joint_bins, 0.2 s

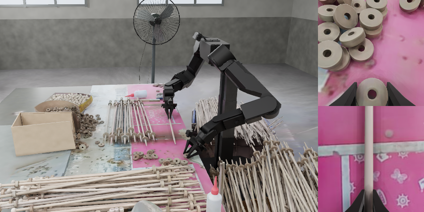R joints -14 36 50 -106 -31 39 56, 250 -77 19, 2 49 -87, 100 -3 1, 9. L joints -41 -43 3 111 56 26 -16, 225 438 23, 70 17 -70, 33 -94 10, 33. Camera 508 1850 811, -9 -93 -34, -100 10 0

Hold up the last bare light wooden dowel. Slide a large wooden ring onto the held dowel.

126 130 126 122 120 126 136 0 128 120 146 132 159 114 114 0
